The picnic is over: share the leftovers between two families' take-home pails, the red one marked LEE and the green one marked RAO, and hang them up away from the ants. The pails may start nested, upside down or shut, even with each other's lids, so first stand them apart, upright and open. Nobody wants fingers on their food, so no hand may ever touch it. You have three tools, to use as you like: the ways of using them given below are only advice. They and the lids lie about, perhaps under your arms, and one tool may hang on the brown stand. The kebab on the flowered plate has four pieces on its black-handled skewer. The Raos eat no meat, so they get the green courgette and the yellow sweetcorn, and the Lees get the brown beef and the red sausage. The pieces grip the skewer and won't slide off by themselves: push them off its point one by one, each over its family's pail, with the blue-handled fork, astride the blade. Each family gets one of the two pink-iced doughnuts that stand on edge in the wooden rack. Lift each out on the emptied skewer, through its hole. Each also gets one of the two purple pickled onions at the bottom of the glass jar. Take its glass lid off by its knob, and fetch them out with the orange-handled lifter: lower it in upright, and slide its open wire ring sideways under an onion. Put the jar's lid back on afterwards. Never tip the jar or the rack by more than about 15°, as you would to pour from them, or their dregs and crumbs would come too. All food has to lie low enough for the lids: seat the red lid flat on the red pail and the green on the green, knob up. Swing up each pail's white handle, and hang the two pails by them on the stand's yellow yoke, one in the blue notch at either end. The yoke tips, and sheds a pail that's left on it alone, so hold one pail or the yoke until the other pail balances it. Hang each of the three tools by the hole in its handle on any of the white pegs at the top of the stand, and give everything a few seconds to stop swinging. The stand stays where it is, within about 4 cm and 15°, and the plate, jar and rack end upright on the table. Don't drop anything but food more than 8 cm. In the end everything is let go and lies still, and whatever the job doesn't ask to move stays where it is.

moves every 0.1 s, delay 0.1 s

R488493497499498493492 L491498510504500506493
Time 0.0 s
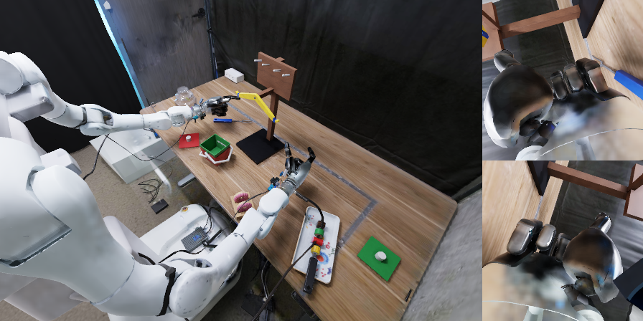C549 R553648396489488599410459485095e465621273 L488642471589478460546548575095e354620412

R477486493498496486492 L483495521507500512493
R463480490498493479495 L475492531512500518494
R454477489497491474500 L474492532515501522500
R453479490498490472490 L476496530515501524487
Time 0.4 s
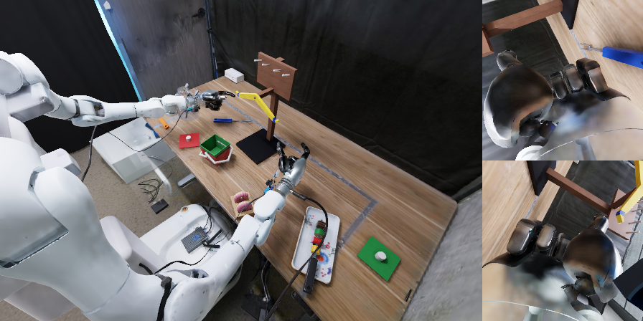C549 R542641393481495598404481480086e465621267 L481642480591503458536547580086e345613420

R455482492499489472491 L480499525515501524489
R459488494499489473500 L486503519516501524492
R463491495499489472500 L490506515516502524500
R466492497500488472488 L494511509515502525489
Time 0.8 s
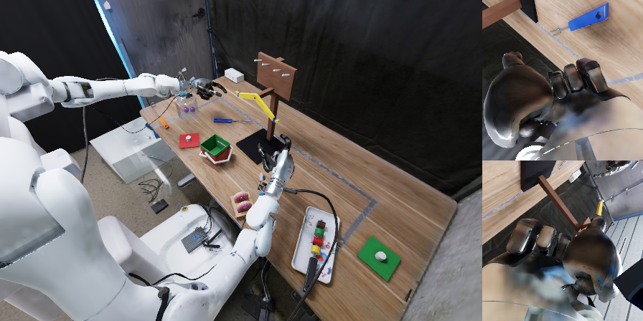C549 R521634390464510593411525463076e467618263 L472644492580548464519536591067e339599431

R468491498501487472488 L496514506515501525491
R471494500501487473492 L502517500514502524491
R473496501501487474500 L504521497514502524494
R477496502501487476493 L508524492513502523500
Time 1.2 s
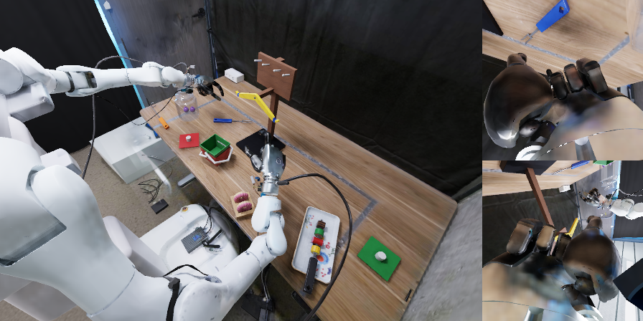C549 R507632389454526585436557448059e473615268 L470652496555580479509520598050e346594437

R479496503500487476495 L512527487512502522500
R481497505500487476491 L517532481512502522500
R480498505500486477493 L519537478513501523500
R480500507499484476494e526478516 L514528481508501516500
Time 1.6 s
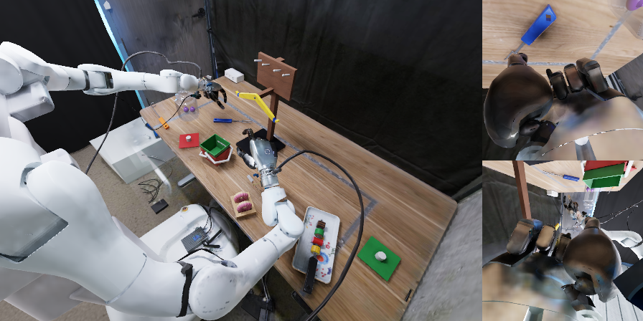C549 R497633390450543575470572438045e481610274 L476663490527596496506503600050e362594438

R478503509498483475500e527475515 L507517489504501509500
R477507511497482475490 L499506502503500504500
R477509512496482475491
R479511513494482475500
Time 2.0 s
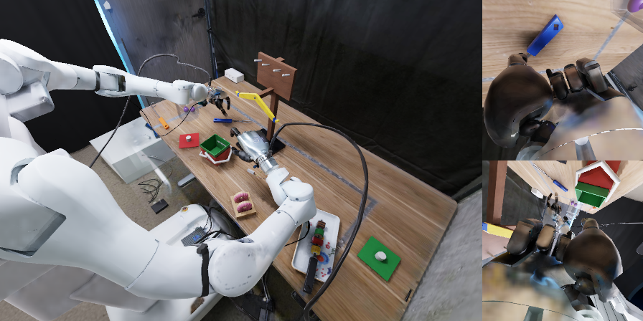C549 R489637394452565559513572432032e490602282 L477668487519598499507500600050e372595437

R480511514494482475500
R481516517492483475500e519473530
R483520519490483476500e517471535
R487524518490485478500
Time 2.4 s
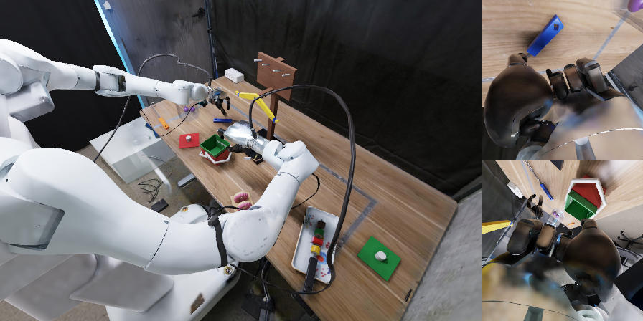C549 R482642400464583543548556432032e496594292 L478668487519598499507500600050e372595437

R490525518490487480500
R494521513492491484500
R497515511494493488500e503480526
R500508505496497494500e504484513
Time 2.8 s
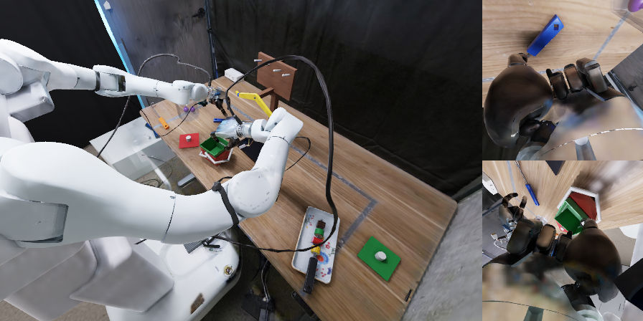C549 R478651406481594528570533436032e498588306 L478668487519598499507500600050e372595437

R502504501498499497500
R502502499
R502502499
R502500500
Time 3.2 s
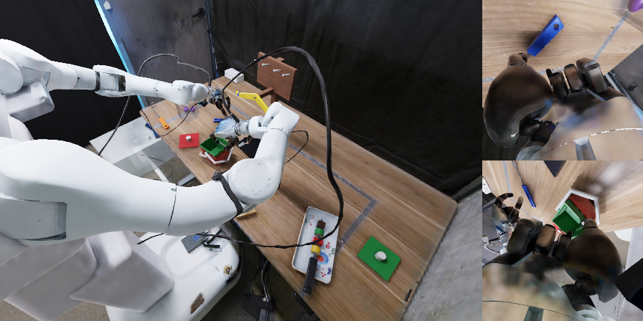C549 R478653407484596525572528437032e499584309 L478668487519598499507500600050e372595437

hold
R500510502
R498518504500501500500
R496519504
R495516503499501500500
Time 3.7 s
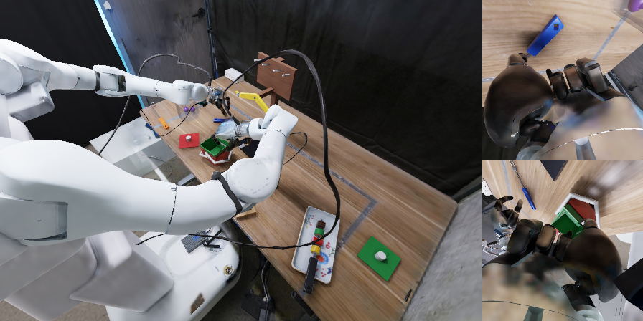C549 R478657408485596525572528436032e498585310 L478668487519598499507500600050e372595437

R497510502e501496503
R497508501e502495503
R500509500
R500509501
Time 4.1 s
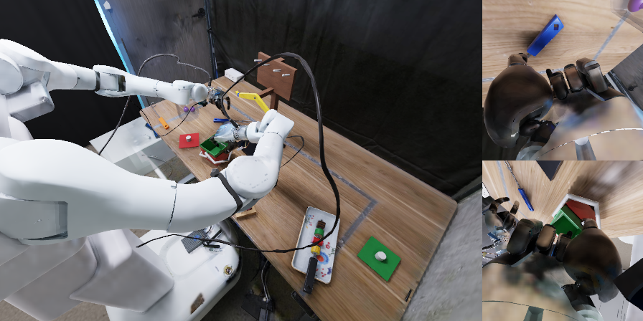C549 R477661409485596525571528436031e498585311 L478668487519598499507500600050e372595437

R498508502
R498507502
R498508502
R498506501
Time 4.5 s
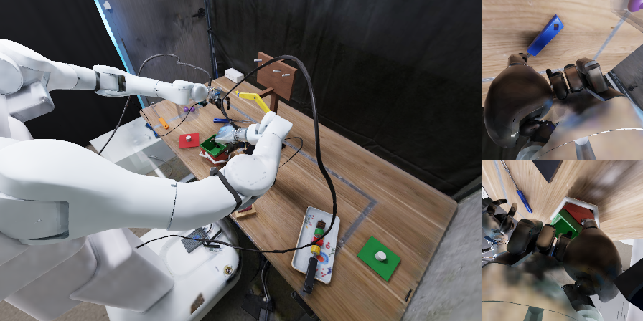C549 R477664410486596525571527436031e497585313 L478668487519598499507500600050e372595437

R498503499499500500470
R498501500499500500470
R498500500
hold
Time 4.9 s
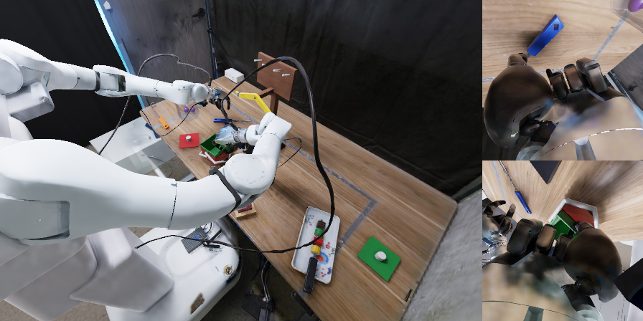C549 R477665410486596524571527435001e497586313 L478668487519598499507500600050e372595437

hold
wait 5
R500493500
R500486500
R501480501
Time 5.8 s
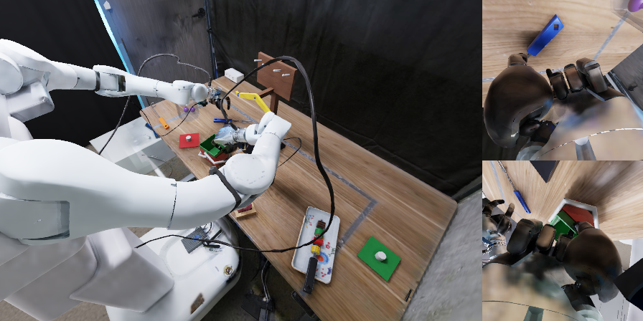C549 R476663409485596523572526435001e497585313 L478668487519598499507500600050e372595437

R502477502
R502471503
R502465502
R503462503e512478494
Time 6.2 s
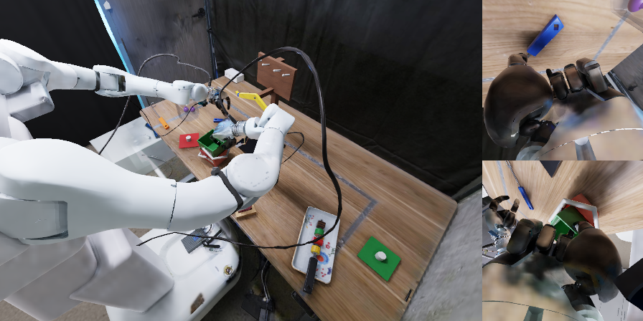C549 R475655409485596522571526435001e499583311 L478668487519598499507500600050e372595437

R503462503e512475494
R504480501
R503495499
R502501498
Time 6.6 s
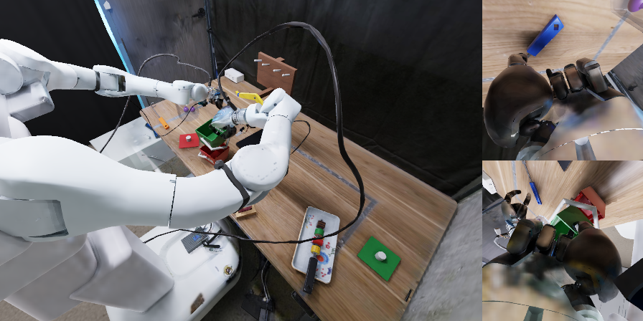C549 R476644410485596524571527435001e502576310 L478668487519598499507500600050e372595437

hold
hold
hold
R504496495500508500500
R508492490500516500500
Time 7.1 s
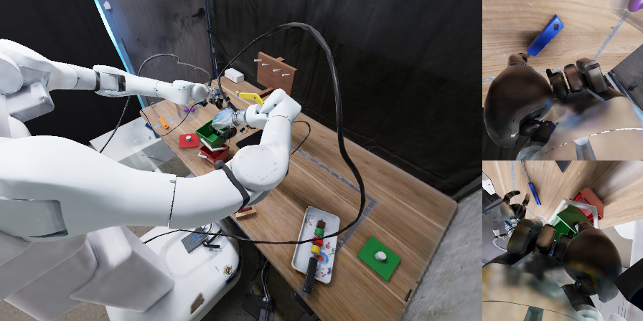C549 R476644410486596524570526434001e502577307 L478668487519598499507500600050e372595437

R510493484501521500500
R510495483501524499500
R508498480500526500500
R507501479500526500500
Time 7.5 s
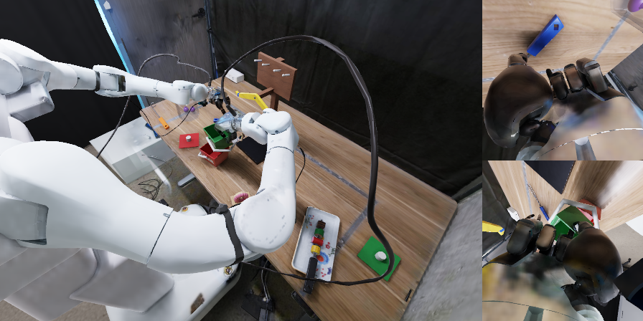C549 R482642404496596527545526415001e502582284 L478668487519598499507500600050e372595437

R507506480500525500500
R506508481500525500500
R506511481500525500500
R506514481500524500500
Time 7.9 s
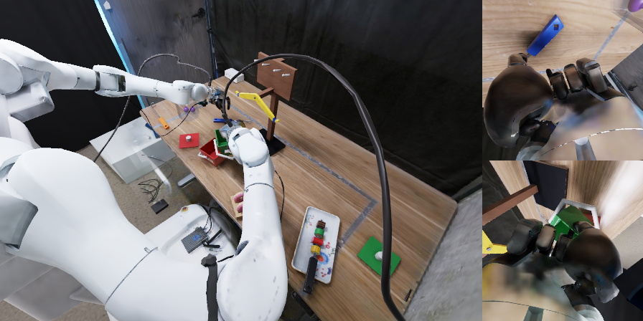C549 R488644396507596526510525404001e497583263 L478668487519598499507500600050e372595437

R506518481500524499500
R507521481500525499500
R506524481500524500500
R504528482499523501500
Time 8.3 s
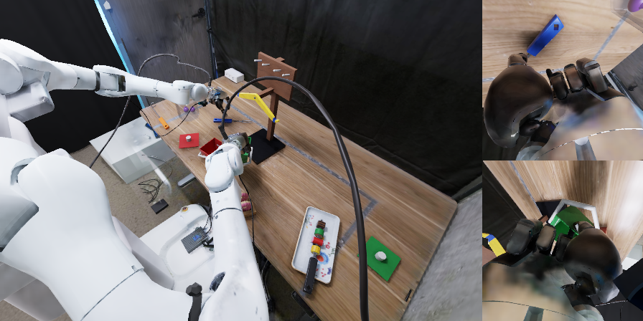C549 R493651389518596522475526407001e490586253 L478668487519598499507500600050e372595437

R501528487499516501500
R498526492500509501500
R501520495500505501500
R502514496500504500500
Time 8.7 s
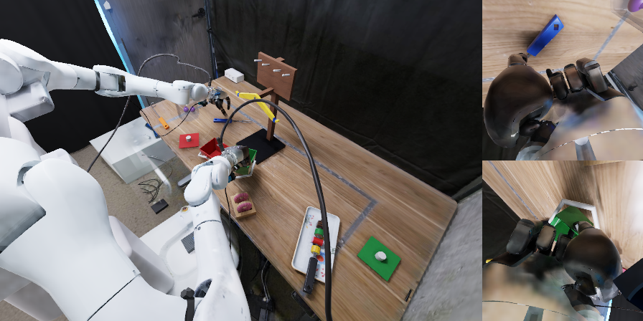C549 R494663384521596517456525414001e485594253 L478668487519598499507500600050e372595437

R501506498
R500503500
hold
hold
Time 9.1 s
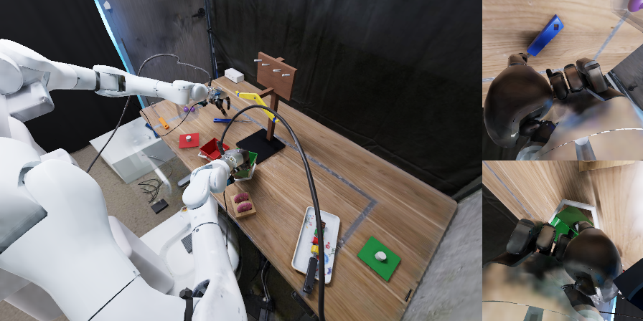C549 R494664384521596517454525415001e484596253 L478668487519598499507500600050e372595437

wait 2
R501505499500500501500
R501509499500500502500
R501510498499500502500
R501509499499500502500
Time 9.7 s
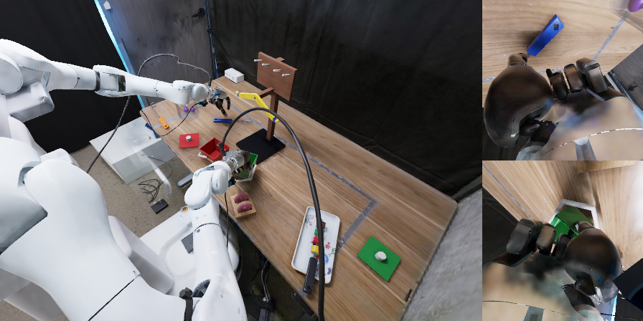C549 R495666383520597516453524415001e484596253 L478668487519598499507500600050e372595437

R500507500
R500506500
R500507500
R499507500
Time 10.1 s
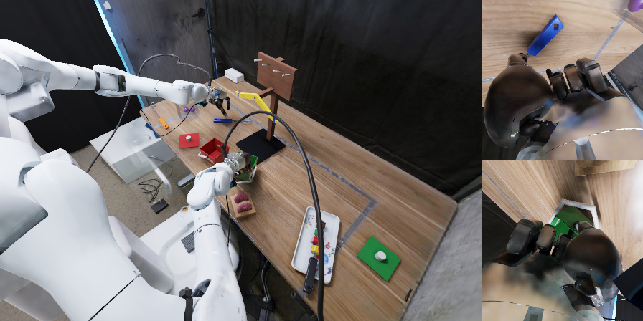C549 R495669383519597516453523415001e484597253 L478668487519598499507500600050e372595437

R499504499500500501514
R499501500500500501513
R500500500500500500507
hold
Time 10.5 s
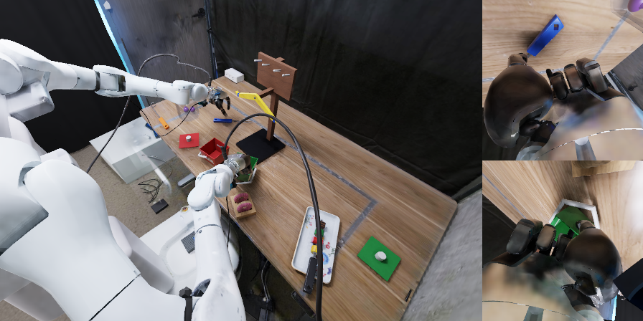C549 R495670383518597516453523415010e484597254 L478668487519598499507500600050e372595437

hold
hold
R500501500500500500514
R500501500500500500514
R500500500500500500507
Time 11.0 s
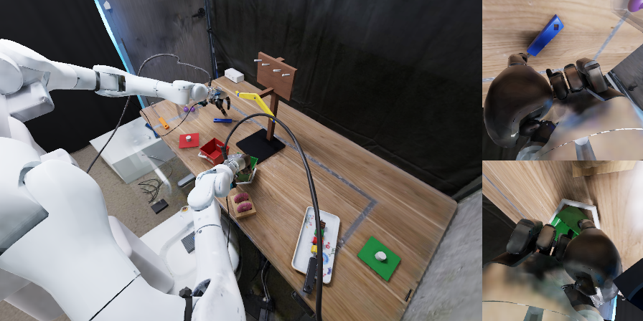C549 R495670383518597516453523415019e484597254 L478668487519598499507500600050e372595437

hold
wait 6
R498486495
R497471490500502501500
R513475472502512503505
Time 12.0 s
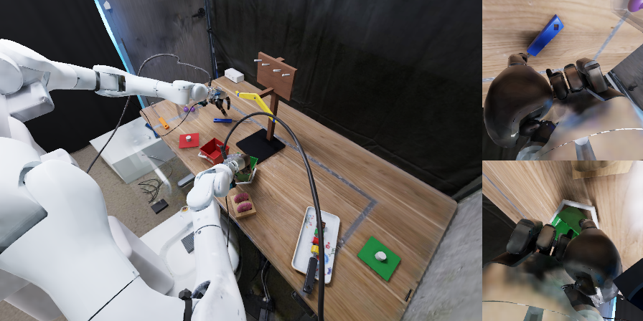C549 R494667381518597515452522415023e484595252 L478668487519598499507500600050e372595437

R528487455503521504505
R535499442502525505506
R534499443503525506500
R535500444503525506508
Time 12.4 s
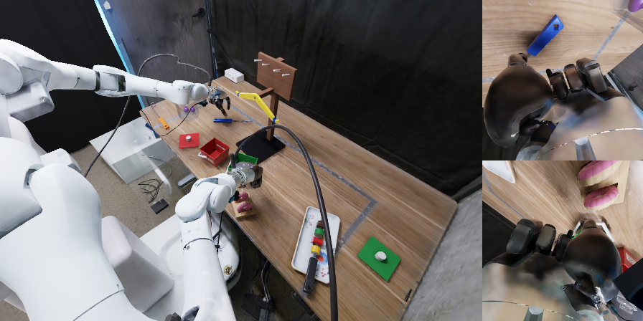C549 R506662363516598515428522434029e483585243 L478668487519598499507500600050e372595437

R536499446502525505506e493477484
R533498451502523504506e494480487
R531497455502521504500
R530497458502519504500
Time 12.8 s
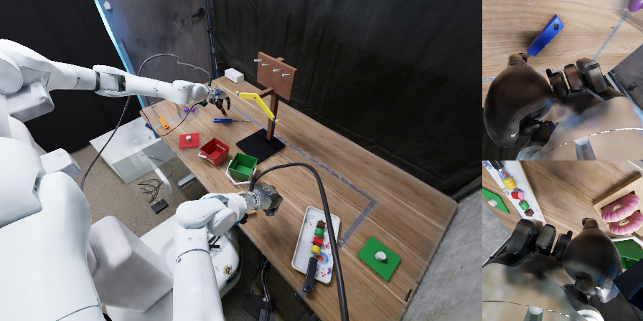C549 R521663339512599513407515467037e480575236 L478668487519598499507500600050e372595437

R530496460502519503500
R536497452502523503508
R541497446502525504508
R542496444503526504505e472522479
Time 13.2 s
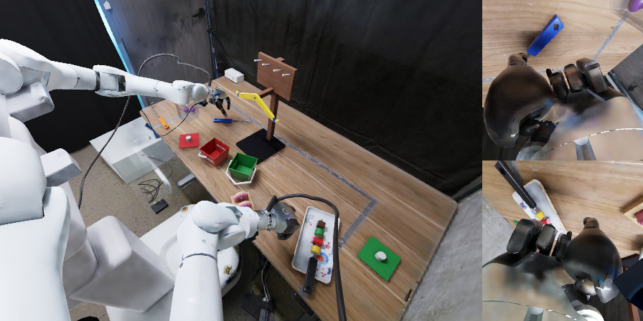C549 R531663323509599513401510493042e477571232 L478668487519598499507500600050e372595437

R541497442503527505500e475525484
R537498448503524505500
R535497454502521504500
R527496467502516502500
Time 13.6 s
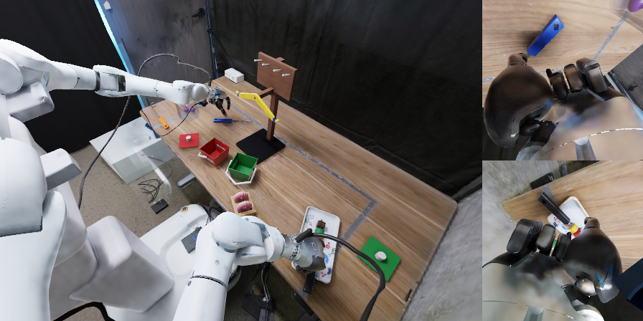C549 R547663298506599513405501531045e469579227 L478668487519598499507500600050e372595437

R518497479501511501500
R510499488501506501500
R507500492501504501500
R503500495
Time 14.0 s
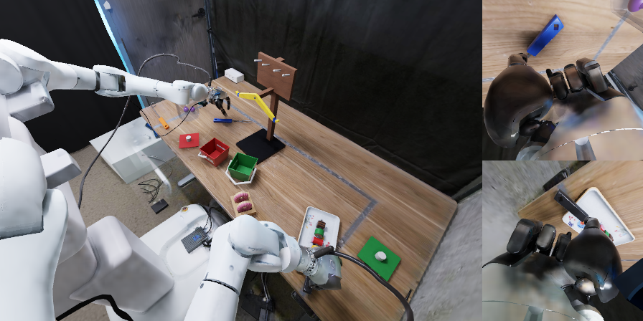C549 R553663292506599514409500541045e468580227 L478668487519598499507500600050e372595437

hold
hold
hold
hold
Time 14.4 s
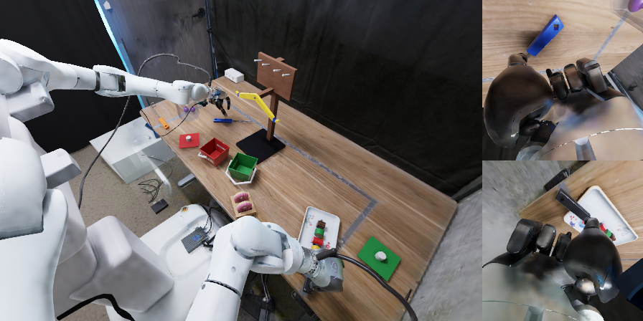C549 R553662292506599514409499542045e468581227 L478668487519598499507500600050e372596437

R500515502499500500492 L501513500499500500490
R500526504499500500492 L503524500499499500490
R498524504 L501523499
R499519503500500501492 L501519499500500501494
R501516503500500500492 L502516502500500500493
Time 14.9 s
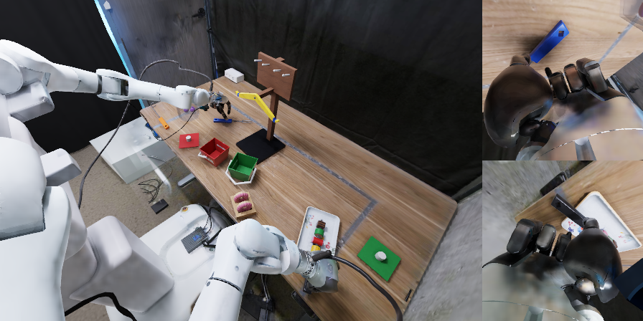C549 R553670292506599513410499543038e469584229 L478675487519598498507500600037e374598435

R500516503 L502515500
R500513503 L500514499
R501510502 L501510500
R501506502 L501506500
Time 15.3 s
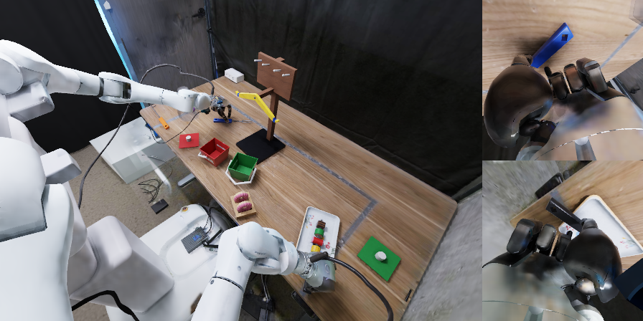C549 R553676293505599513410499543031e469587231 L479680488519598498507500600032e375600433

R500505502500500500494 L500506500500500500494
R501506502500500500494 L501507499500500500494
R501507502 L501508499
R501507502 L501508499
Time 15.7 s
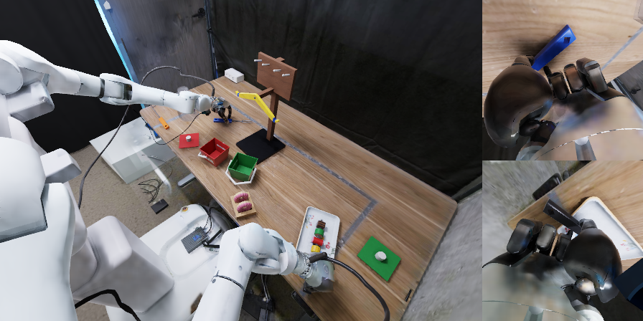C549 R553678294505599513410499543026e469589232 L479682488519598498507500600026e376601432

R500505502 L501506499
R500503501500500500476 L501503499500500500476
R501501501500500500476 L500503498500500500476
R501500501500500500480 L499503498500500500481
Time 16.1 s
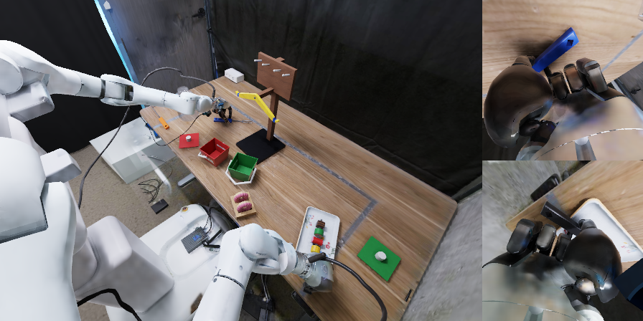C549 R554680294505599513410499543023e469590232 L480683488519598499507500600023e377601432

R500500500500500500481 L499503498500500500481
R500500500500500500481 L499502498499500501481
L499502498
L500502498
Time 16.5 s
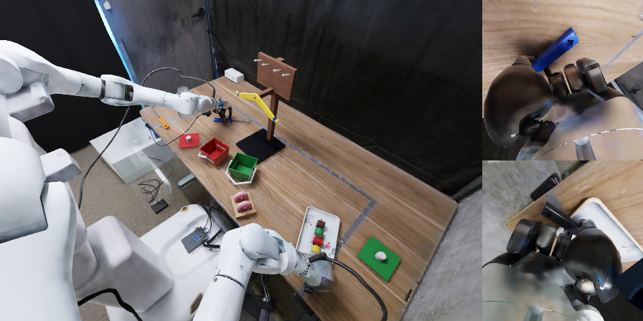C549 R554680294505599513410499543023e470590233 L480683488519598499507500600023e377601432

L500502498
L499502499
L499502499
L500502499
L500502499
L499501499
L499501498
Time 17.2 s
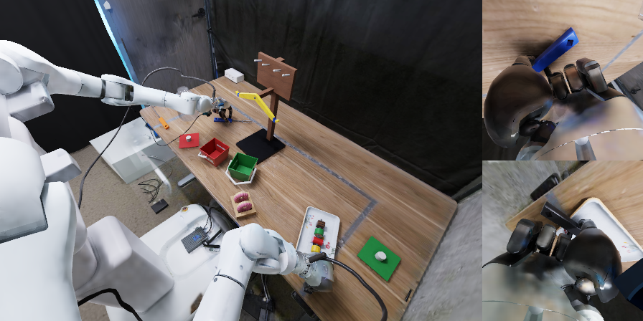C549 R554680294505599513410499543023e470589232 L480683488519598499507500600023e377601432

L499502498
L499502499
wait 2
R500485500 L500492499
R500470500 L500482499
R502457502501498497490 L501472501
R502453502501497496490 L504464505
R496459499501494491490 L505465505503501498490
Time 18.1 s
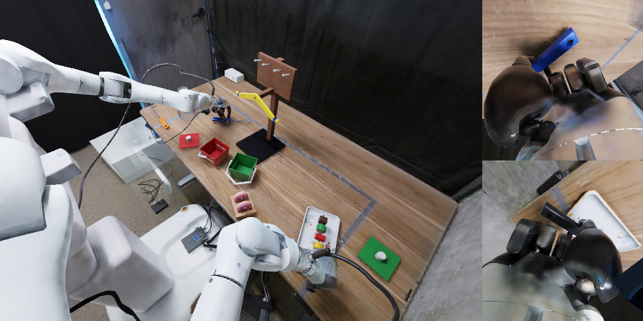C549 R553669294506599513409499542023e469584229 L478679486517598496507503600023e375599434

R495463498501490485490 L504469503503501498490
R487467497501487483490 L496475498503506499490
R485465497500485481490 L491476496504511499490
R482463501500483479490 L486477492505515499490
